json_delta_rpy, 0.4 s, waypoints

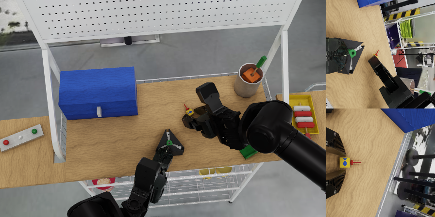R 590 -79 114, 57 29 -77, 44 -90 -1, 30. L 463 14 151, 77 -43 -47, -48 -88 1, 0. Camera 146 60 1100, 43 -5 -90, -11 -99 0

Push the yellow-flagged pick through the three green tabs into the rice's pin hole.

{"right": {"position": {"x": 2.8, "y": 0.7, "z": -1.4}, "rotation": {"roll": 0.0, "pitch": -0.1, "yaw": 0.2}, "grip": 0.05}, "left": {"position": {"x": -0.9, "y": 0.0, "z": -2.7}, "rotation": {"roll": 0.1, "pitch": 0.4, "yaw": -0.1}}}
